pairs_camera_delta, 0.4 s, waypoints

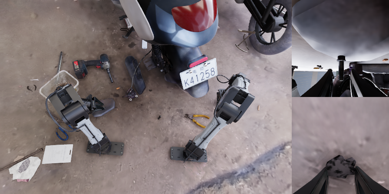R 473 36 1045, -3 47 88, 4 88 -47, 39. L -266 59 978, 68 20 71, -24 -85 46, 28. Camera 952, 2 -46 -89

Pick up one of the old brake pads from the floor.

R: rotation rx=-0.1 ry=-0.1 rz=+0.0 grip=-6 | L: position x=+19 y=-23 z=-44 rotation rx=+15.2 ry=+0.4 rz=+7.8 grip=+23
